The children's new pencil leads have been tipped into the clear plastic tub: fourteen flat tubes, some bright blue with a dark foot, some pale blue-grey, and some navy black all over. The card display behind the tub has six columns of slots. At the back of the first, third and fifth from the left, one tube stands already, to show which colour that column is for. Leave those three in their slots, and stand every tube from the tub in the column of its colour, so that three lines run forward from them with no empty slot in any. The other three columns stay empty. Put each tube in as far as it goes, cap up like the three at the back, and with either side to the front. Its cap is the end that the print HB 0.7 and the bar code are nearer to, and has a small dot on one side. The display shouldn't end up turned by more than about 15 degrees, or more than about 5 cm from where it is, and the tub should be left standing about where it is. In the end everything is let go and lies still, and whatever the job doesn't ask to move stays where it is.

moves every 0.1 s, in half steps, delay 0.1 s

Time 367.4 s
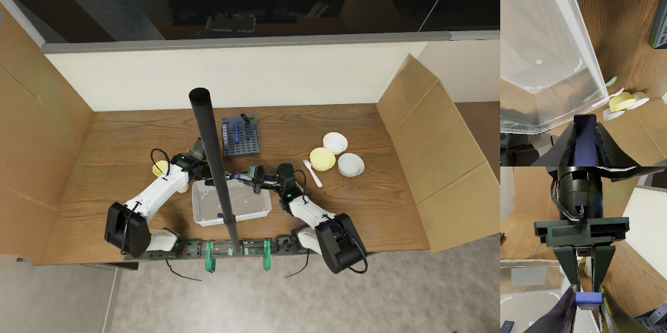C562 R486701349403507523520473594018 L480715355557580518514468594018

L500500500500500500523
L500500500500500500512
hold
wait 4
L486490487508518506500
L475478473515536509500
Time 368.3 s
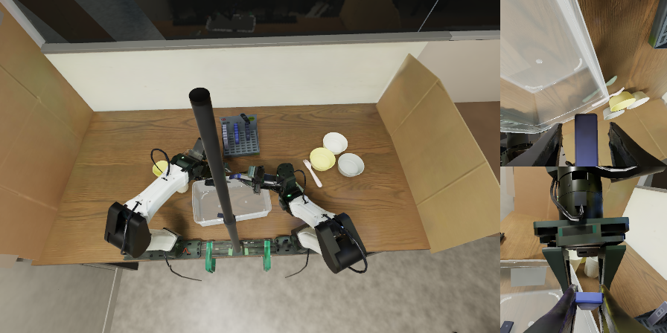C562 R486701349403507523520473594018 L480715354557580518515469594040

L452478475533558515500
L438478487551574515500
R506510554478530499490 L432486490561586515500
R510518606458558500490 L434494485563594516500
R512522651446580503490 L438500478565600517500
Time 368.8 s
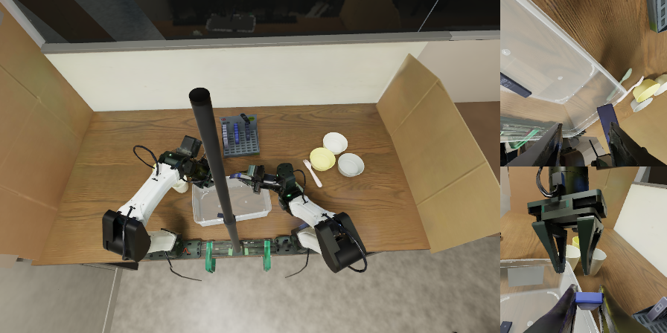C562 R486703352404509528526478594018 L469713352554583515548455575040

R515514672446592508490 L440504472563602516500
R520520675449598510490 L444506468564602514506
R529524670453602511490 L449510463564602514506
R537528658461602513490 L453512458565600512500
R543528645466602515490 L457514456563600512500
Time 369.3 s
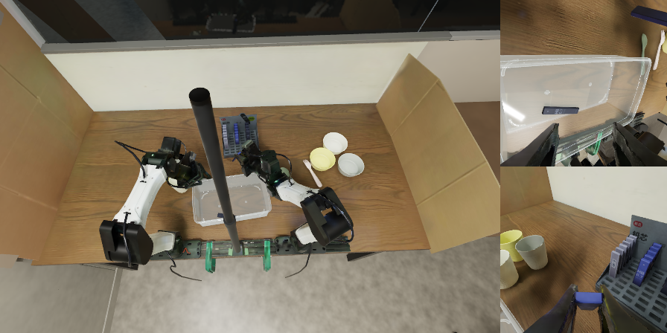C562 R486711382431527568571508570018 L456712349555582515580443518045

R541528629477596516490 L459512455564600510500
R537528614484590515490 L464510455566600511500
R517528596492568512490 L470508455568598510505
R498528585496548509490 L475508453569596508505
R494526566498530504490 L479506455570594506500
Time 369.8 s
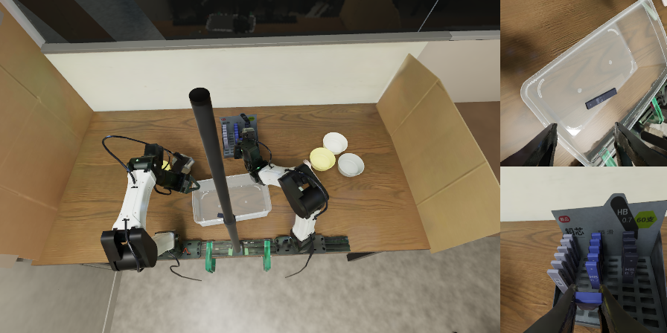C562 R488719403469536588595519526018 L446712343557581515578453458048

R496522551499518502490 L482506454572594507500
R499516530502510501490 L485504460568584505500
R500512520502506501490 L488504464566576506500
R500510513 L491506472549554503500
R501510512 L495506478537538502500
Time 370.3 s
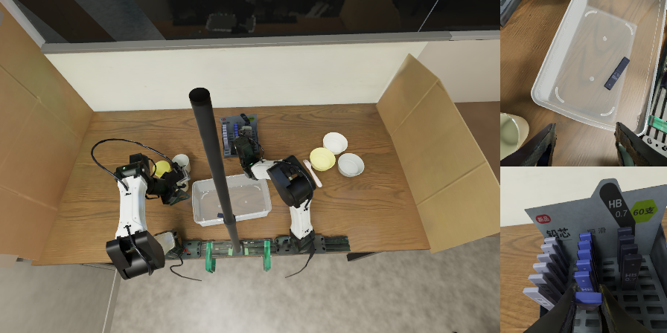C562 R487726412479537590597520514018 L439711337560577520544488411050

R500510509 L502506481521522498500
R499512506 L508508484509514495500
R501514503 L512508484501508494500
R503516499 L512508484497504492500
R503518497 L512510484494502493500
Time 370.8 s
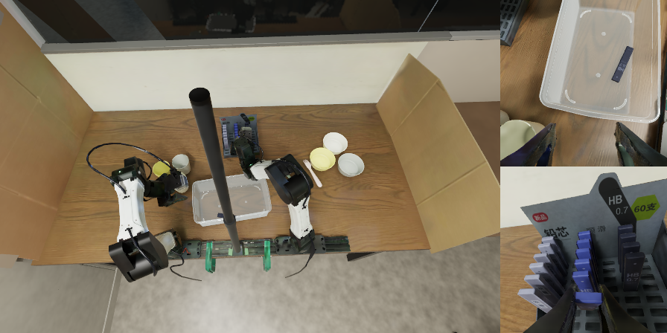C562 R487728413479536591597521514018 L438711336560576523532503405050

R503522495 L512510484494500493500
R505524494 L508506488496500494500
R505522494 L505502494
R506522492
R505520494
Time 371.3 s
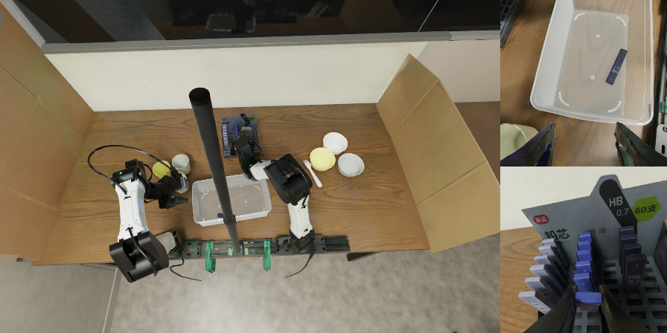C562 R486728413479534592597521514018 L439712334563575521532500405050

R505522494
R504518495
R503510495
R501504498
hold
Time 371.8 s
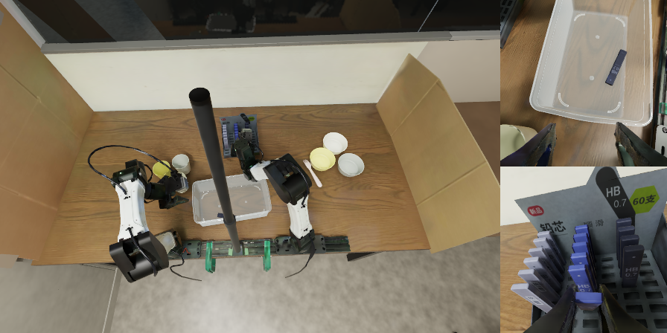C562 R487730412480536591597520513018 L439712334563575521532500405050

hold
R501504498
R502506496
R503506493
R504506486
R503506488
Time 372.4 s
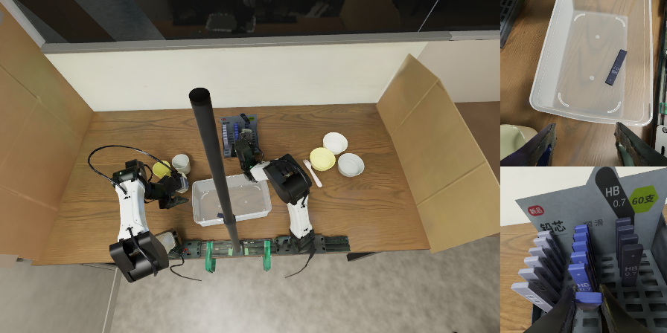C562 R487730412480535591597521513018 L439712334563575521532500405050

R502502490
R506502496499500497490
R509500500501504494490
R515498500503506488490
R519496502505508485490
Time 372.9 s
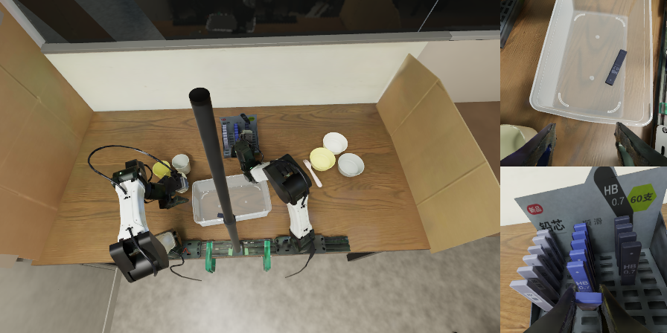C562 R488731411481535592597520512018 L439712334563575521532500405050

R517496501504504482490
R516498503505504480490
R510502502503500484490
R502508501499496488490
R502508501499496493490
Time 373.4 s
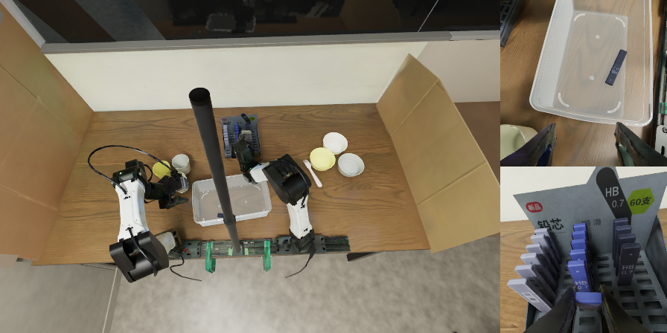C562 R488731411483535592598514512018 L439712334563575521532500405050

R502508501499496493490
R502508501498498495490
R504508502498498495490
R504508502498498495490
R502508501498498495490
R502506501
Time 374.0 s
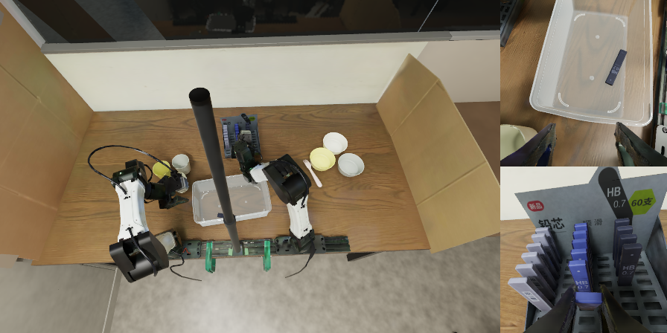C562 R488731411483535592598513513018 L439712334563575521532500405050

R502506501
R502504501
R502504501
hold
hold
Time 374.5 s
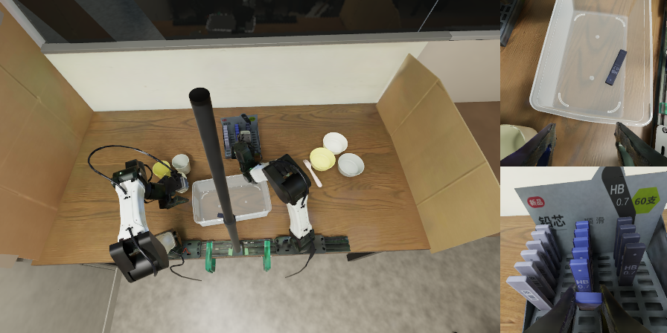C562 R488732411483536592598511514018 L439712334563575521532500405050

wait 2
R502508501495498497490
R504518502490496493490
R497514507485494491490
R498514510480494486490
R496514514478496485490
R494512513475498486490
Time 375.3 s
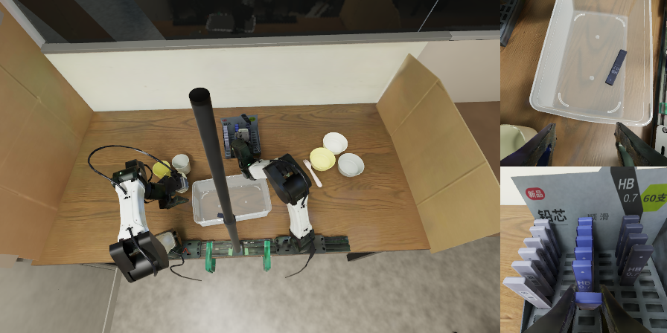C562 R487733412484544588599505515018 L439712334563575521532500405050

R493510515479500488490
R491498520488502492490
R492496518
R492498516
R495496515505502504490
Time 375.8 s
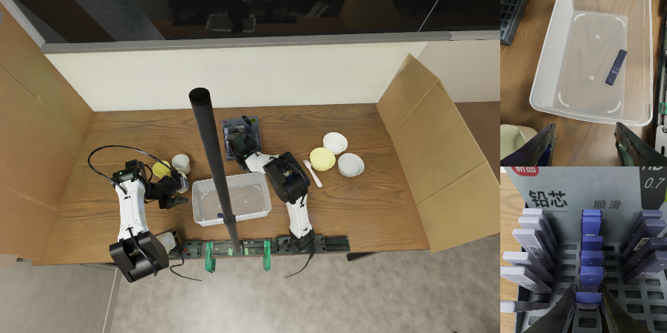C562 R486736413488557581599498516018 L439712334563575521532500405050

R495496515505502504490
R496496514
R497496512
R497496512
R497496512
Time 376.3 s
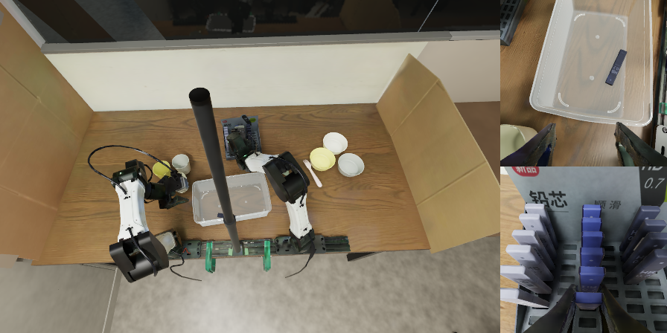C562 R486736413488557581599498516018 L439712334563575521532500405050

R497496512
R498496510
R498496510
R499496506
R500496504
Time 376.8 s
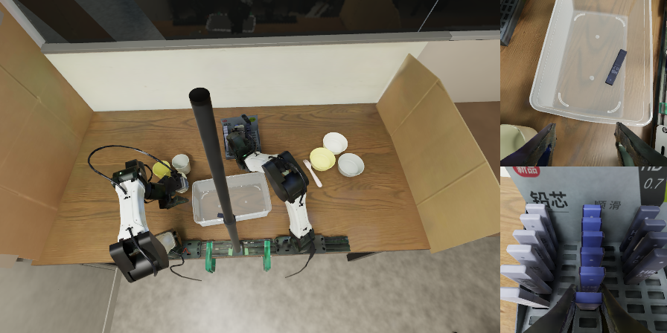C562 R485736414487556582599499516018 L439712334563575521532500405050

R500496504
R501496503
R501496503
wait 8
R493504501500498500490
R486510502498496499490
R479510503498494499490
R472510503498492499490
R468510498497490497490
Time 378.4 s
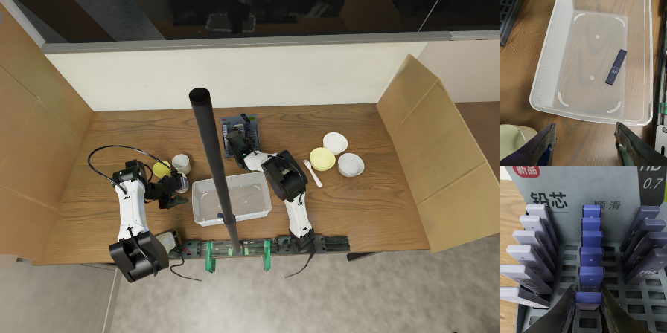C562 R485736415487555582599500516018 L439712334563575521532500405050

R464508497497488497490
R468502492499488497490
R476496491501490498490
R478496490499490497522
R478496490499490497522
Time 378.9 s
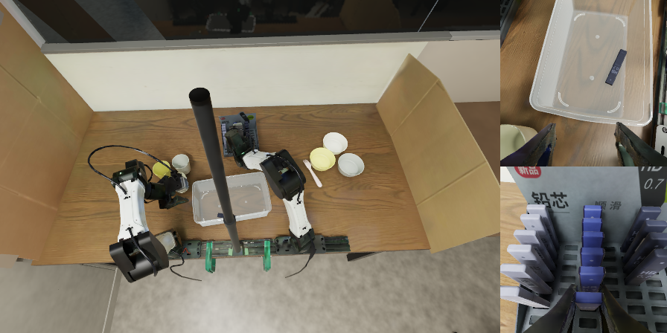C562 R483736417486555582599500517021 L439712334563575521532500405050

R478496490499490497515
R482494492501492498500
R484494492502494496500
R485494493
R491484481497496497500
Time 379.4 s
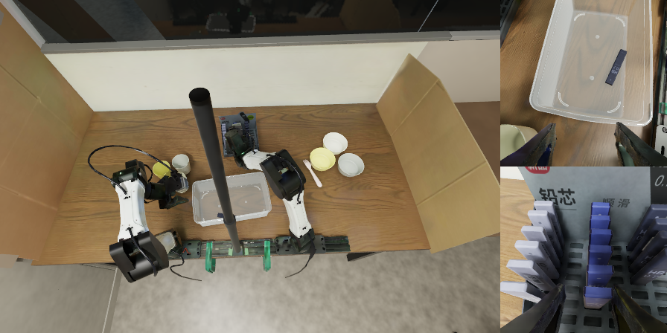C562 R482736417484556581598500520039 L439712334563575521532500405050

R504476469495500496500
R493438462501490503500 L506510496476498518500
R482392458509482513500 L513518491454496534500
R508376464514472522500 L542508500452506551500
R540388470512464526500 L565496512462514562500
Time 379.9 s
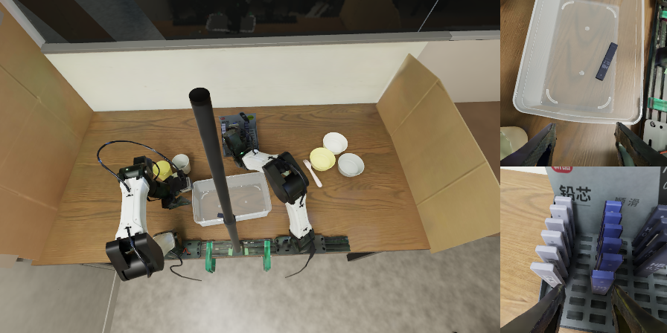C562 R479730411478558579596500526039 L443714332557582507527490404050

R576410469513458524500 L607496525490524555495
R602420470516456523500 L634500538514530542495
R602420446526448521500 L611538532517522525500
R596414426534442518500 L576568522510512516500
R590418396543438511500 L531598510503500512500
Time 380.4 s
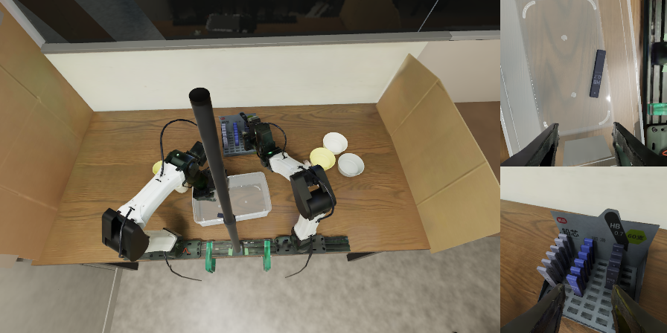C562 R498711408453542578588511547039 L467717336534594495502493400046

R588422376549436507500 L508614497498498510500
R582444362550442501500 L490614484493498510500
R578462355547450498500 L484608473490500511500
R560488376533466495500 L480588462488500512500
R548504401522480495500 L477570459486500511500
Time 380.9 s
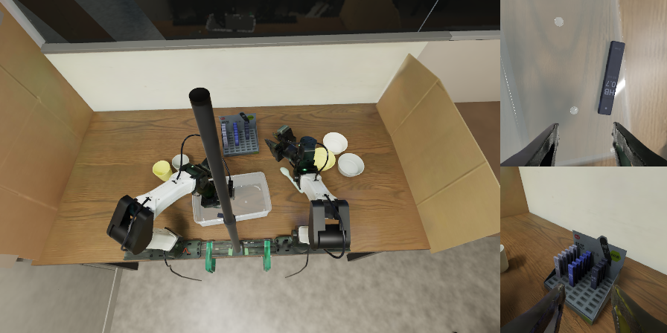C562 R520697389432515572572495569039 L467739334529595493503492400046

R523508436512488497500 L488540473492500507500
R510510460507492499500 L497522488
R500508476503494499500 L504508500
R502510481 L504506500
R505510485 L504506500
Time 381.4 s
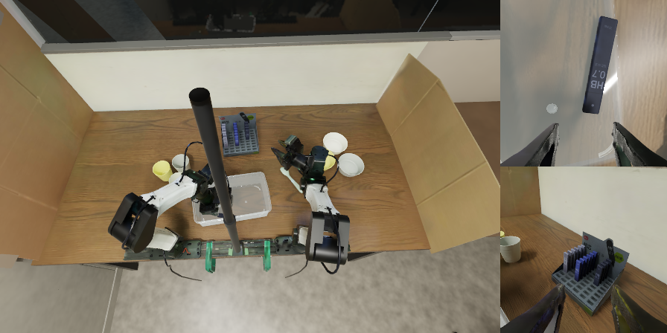C562 R524696381427511568567488574039 L464745330526596488504487401046

R507510485 L504506500
R505508489 L502506501
R503504493 L500504500
R502504496
hold
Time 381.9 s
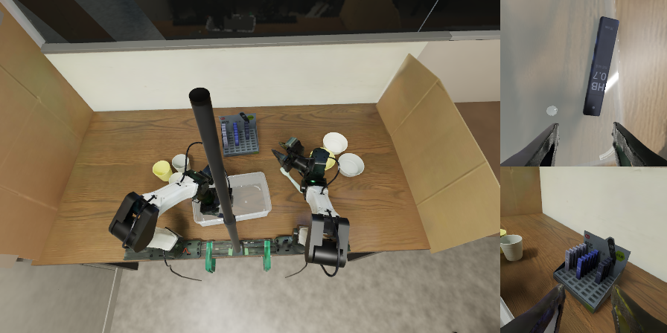C562 R525697379427511567566488574039 L465745330525596488504487401046

hold
hold
hold
L509510509504500500500
L517518517508500497500
L512522503503502499500
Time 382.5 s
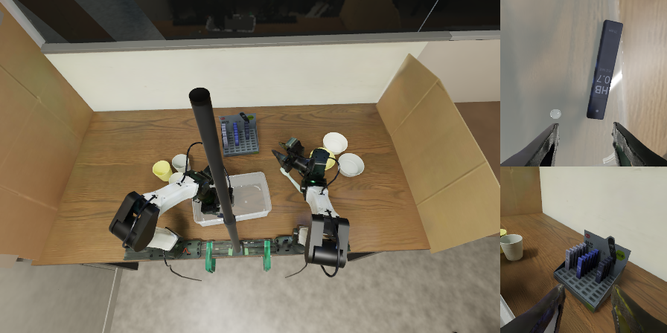C562 R525697379427511567566489574039 L466746331526596491503490401046

L501520487497502503500
L498520486
L499520493
L498518495
L497518492498500504500
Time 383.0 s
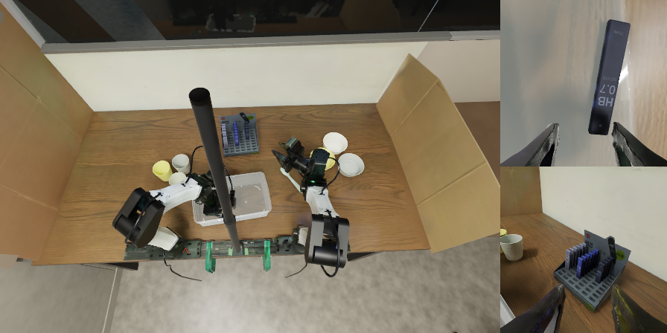C562 R525697379427511567566489574039 L467751330526596490502489401046

L494516489497500503500
L492514488494500504500
L493508492
L494506493
L494506493
L494506493
L494506493
L494506493
L494506493497500503495
L494506493497500503495
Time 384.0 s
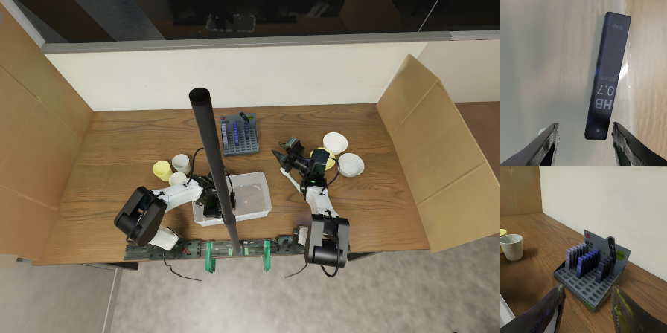C562 R525697379427511567566489574039 L467753329525596489502489401046

L495506491497500503492
L495506491497500501492
L495506491496500500492
L494506493497500503492
L494504493497500501492
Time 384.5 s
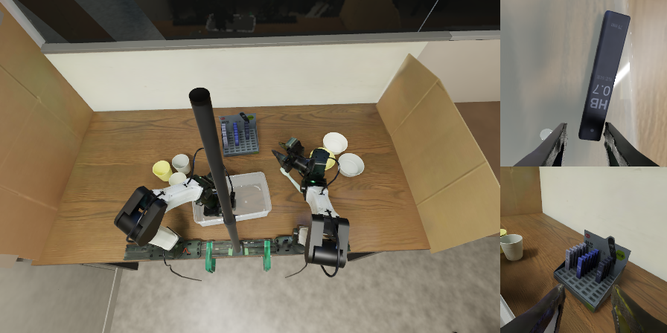C562 R525697379427511567566489574039 L467753330525596490502489401031

L494504493497500501492
L495504491497500501492
L495504491497500501492
L495504491497500501492
L494504493497500501492
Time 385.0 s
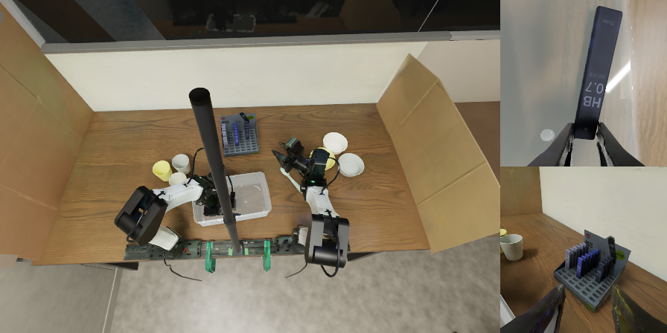C562 R525697379427511567566489574039 L467753330525596490502489401021

L494504493497500501492
L494504493497500501495
L494504493497500501506
L494504493
L494504493
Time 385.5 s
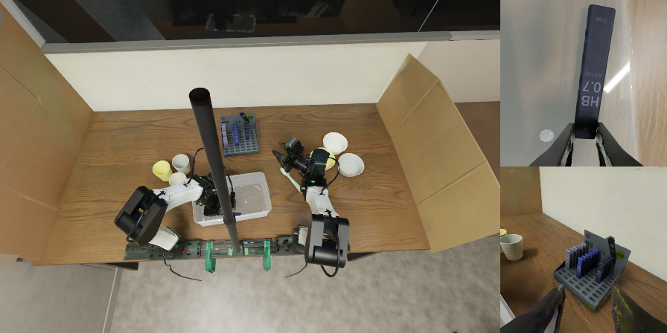C562 R525697379427511567566489574039 L467753330525596490502489401020

L490490484494500504500
L484476473488502508500
L502466510496502500500
L535456571513500486500
L549466598519500482500
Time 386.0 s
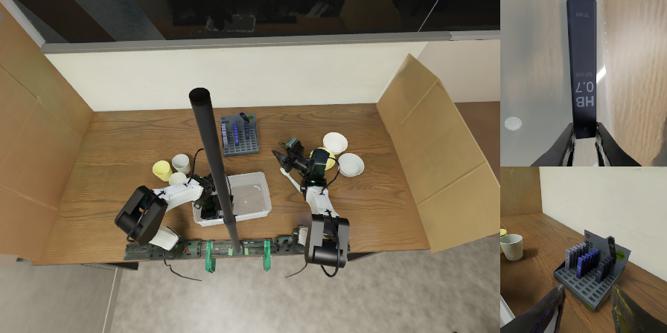C562 R525697379427511567566489574039 L464753325519596481503480402018

L543480593517498483500
L529496562512498488500
L523498546512500488500
L517498534511502490500
L514502531510502492500
